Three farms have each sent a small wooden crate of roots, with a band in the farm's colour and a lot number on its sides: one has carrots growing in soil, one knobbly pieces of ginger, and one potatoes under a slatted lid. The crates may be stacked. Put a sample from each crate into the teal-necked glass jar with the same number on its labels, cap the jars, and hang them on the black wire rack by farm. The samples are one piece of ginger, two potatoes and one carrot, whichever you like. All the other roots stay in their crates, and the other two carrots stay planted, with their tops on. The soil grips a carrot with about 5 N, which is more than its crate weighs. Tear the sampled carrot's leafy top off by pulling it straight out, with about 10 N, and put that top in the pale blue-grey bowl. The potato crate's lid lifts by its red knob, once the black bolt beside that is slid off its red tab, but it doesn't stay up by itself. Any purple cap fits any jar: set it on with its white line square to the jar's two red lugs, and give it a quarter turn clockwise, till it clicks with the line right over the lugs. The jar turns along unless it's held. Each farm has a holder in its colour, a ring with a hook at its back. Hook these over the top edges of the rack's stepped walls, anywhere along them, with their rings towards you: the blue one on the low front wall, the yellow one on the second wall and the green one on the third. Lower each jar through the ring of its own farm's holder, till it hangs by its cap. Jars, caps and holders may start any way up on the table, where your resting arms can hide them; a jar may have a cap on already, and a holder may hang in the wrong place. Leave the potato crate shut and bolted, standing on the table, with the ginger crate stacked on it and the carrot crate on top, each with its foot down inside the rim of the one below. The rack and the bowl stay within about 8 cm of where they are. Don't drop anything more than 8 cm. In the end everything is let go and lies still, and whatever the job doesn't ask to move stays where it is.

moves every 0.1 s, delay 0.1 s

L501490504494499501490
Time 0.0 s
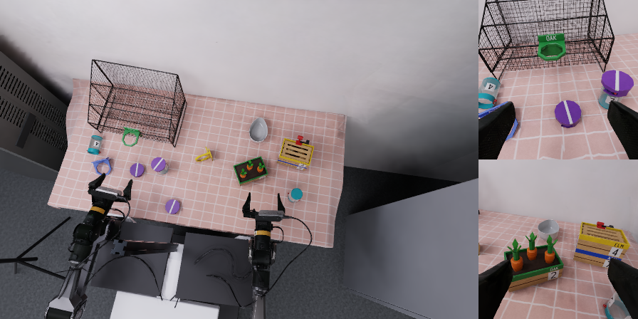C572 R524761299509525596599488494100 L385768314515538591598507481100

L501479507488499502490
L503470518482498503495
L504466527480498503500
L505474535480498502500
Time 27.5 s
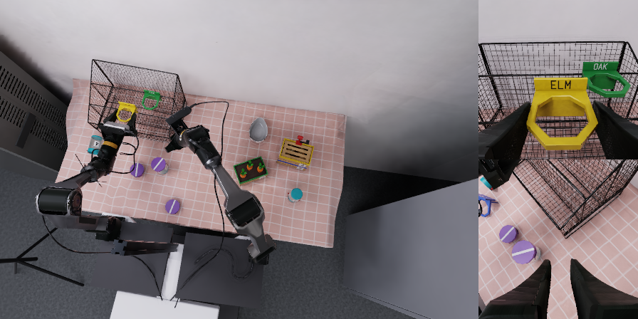C572 R444744347457585531574513566020 L392752376517514597598500483063

L501503498
L501503498
L500503498
L501502499
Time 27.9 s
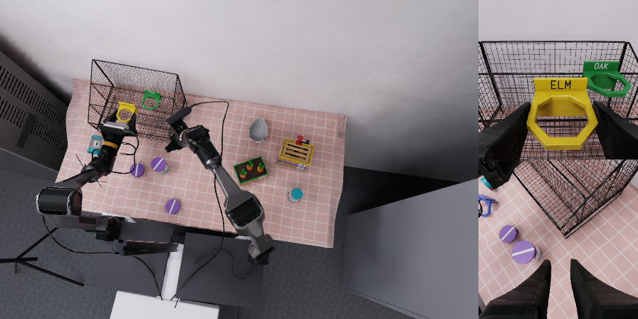C572 R444744347457585531574513566020 L392753375517515597598499483063

hold
hold
hold
hold
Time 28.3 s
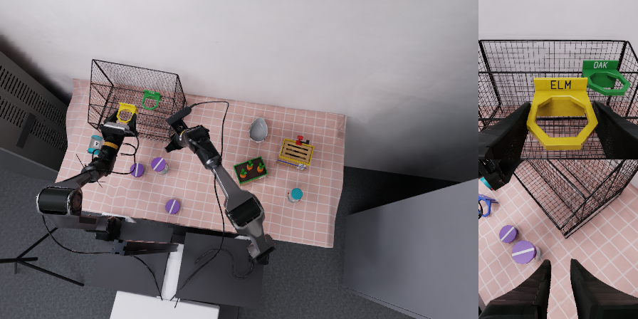C572 R444744347457585531574513566020 L392753375517515597598499483063

L500503500
L500506500
L500508500
L501509499
L501509499500500502490
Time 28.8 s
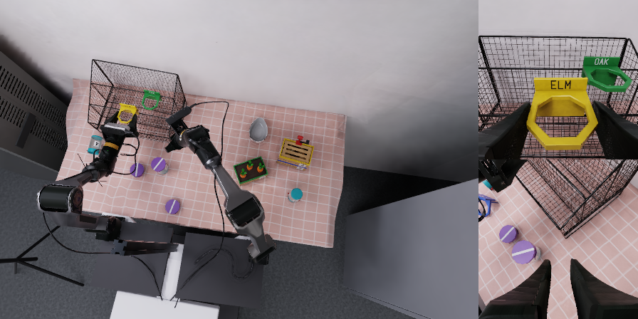C572 R444744347457585531574513566020 L392755375517515597598498483063

L501508500
L501506500
L500506500
L500507500
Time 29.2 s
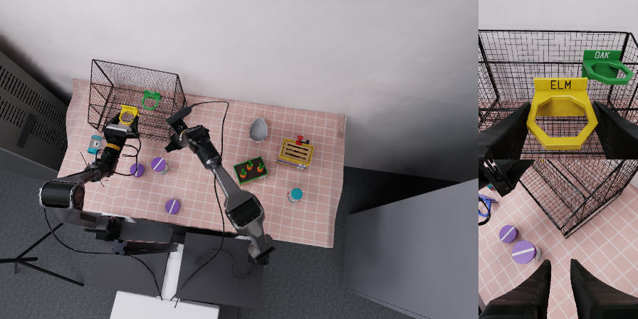C572 R444744347457585531574513566020 L392758375517516597599499483063

L500508501
L500508501
L500508501
L500508500
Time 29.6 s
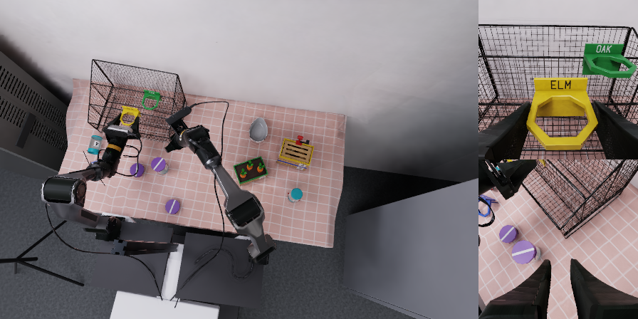C572 R444744347457585531574513566020 L392761376517516597599499483063

L500509500
L500510499
L500511499
L500509499
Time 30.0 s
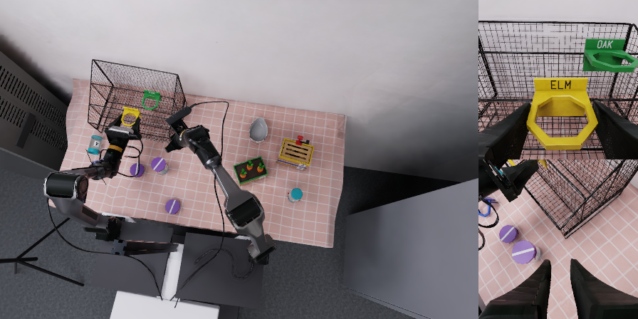C572 R444744347457585531574513566020 L393763376517515597598499483063

L500506499
L500503499
L500502499
L500502499
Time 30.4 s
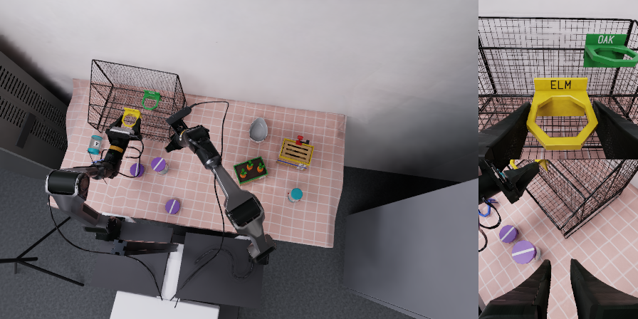C572 R444744347457585531574513566020 L393764376517515597599499483063

L500502499
hold
hold
hold
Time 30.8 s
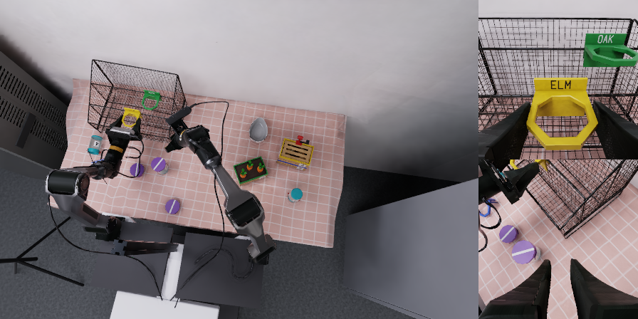C572 R444744347457585531574513566020 L393764376517515597598500483063

L500501499499500500528
L500501499499500500528
L500500499499500500523
hold
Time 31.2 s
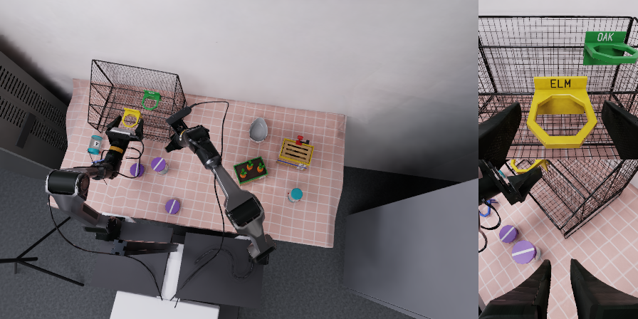C572 R444744347457585531574513566020 L392765375517516597598500483090

L496496486
L492493472
L493493473
L487495472499498499500
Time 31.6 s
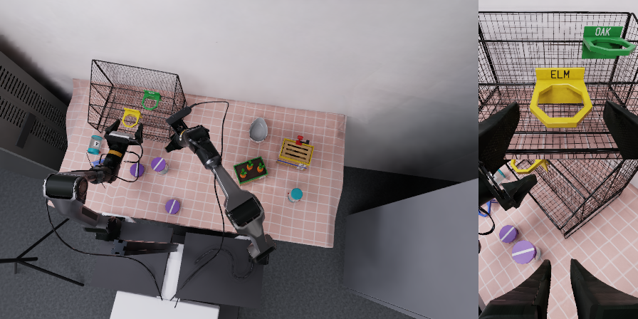C572 R444744347457585531574513566020 L391765368517519597599500483090

L482497471496496499500
L478500469494495498500
L475508470490494498500
L473514472487493499500
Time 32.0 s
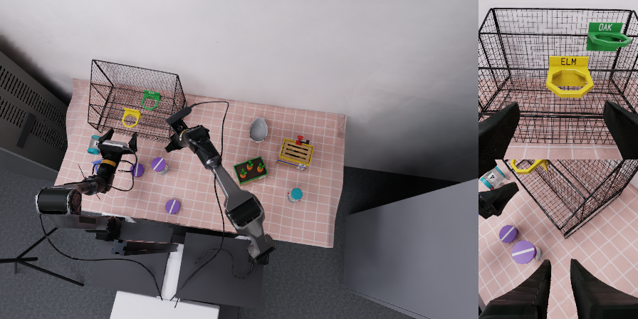C572 R444744347457585531574513566020 L385765359512524596599498488090

L476515475488493499500
L475517475487492499500
L474518473487491499500
L476517476488491499500
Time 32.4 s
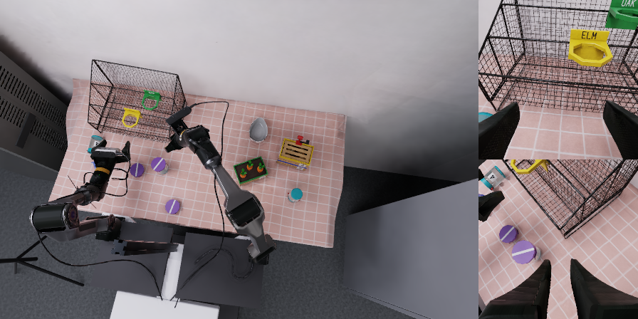C572 R444744347457585531574513566020 L377771350503538592600496498090

L476518475488490500500
L475519473488490500500
L477517476490490500500
L478519474489490500500
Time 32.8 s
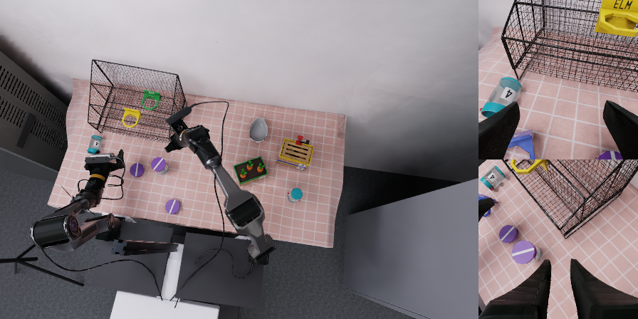C572 R444744347457585531574513566020 L369777341494550586600497509090

L477519473489489500500
L480515477491490500500
L483514479492491500500
L484512482493492500500
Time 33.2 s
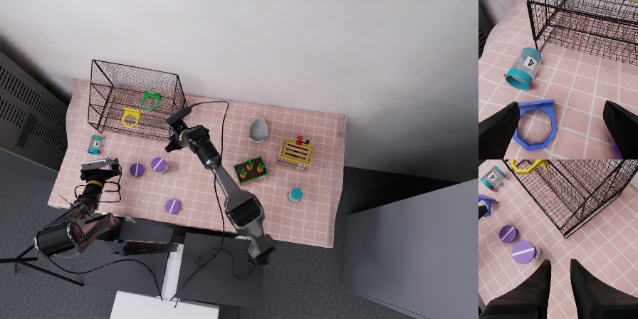C572 R444744347457585531574513566020 L364782333485560579598499519090

L485511484493492500500
L490507489496495499500
L492507491496496500500
L492506492497496500500
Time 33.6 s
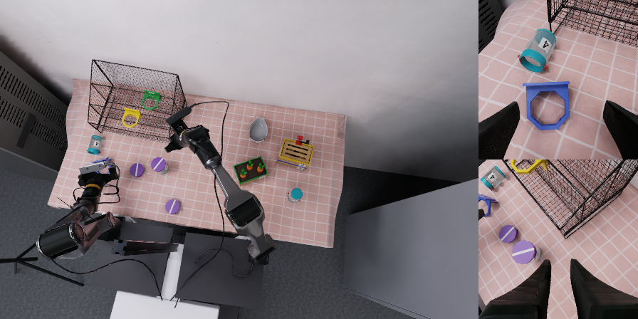C572 R444744347457585531574513566020 L360786329480565574597500526090

L492506493497496500500
L492506493497496500500
L493506494497497500500
L493507495497497500500
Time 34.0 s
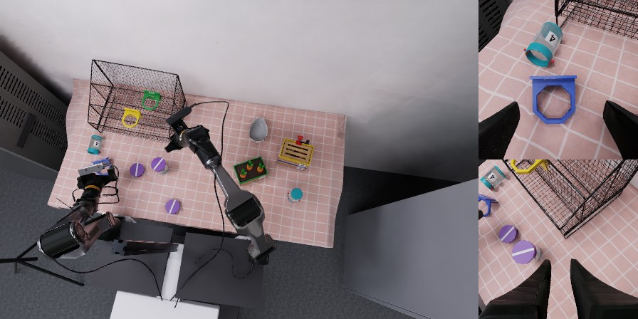C572 R444744347457585531574513566020 L358787327478566572596501529090

L493508496497497499500
L493508498497498499500
L495505499
L497501501
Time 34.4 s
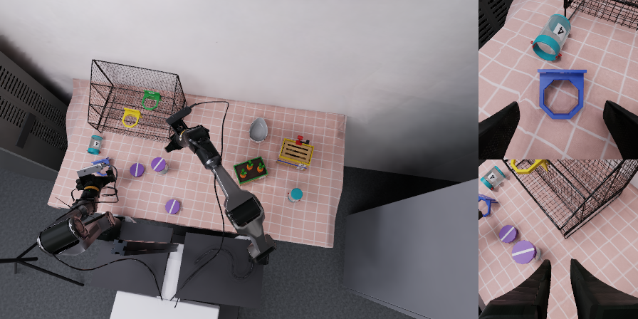C572 R444744347457585531574513566020 L357789326476569569595501532090

L499499502
L499499502
L499499502
L499499502
